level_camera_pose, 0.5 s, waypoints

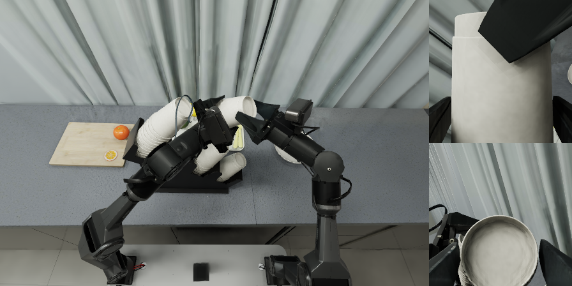R 92 407 373, -77 -9 63, 59 26 76, 64. L 44 444 392, 61 16 77, 45 74 -51, 80. Camera 883, 2 83 56, 100 -3 0
R523602343423491563559526576064 L511611348561516577545574449080

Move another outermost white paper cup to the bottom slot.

R524603343424493564560527575053 L506610341562516577544574449104
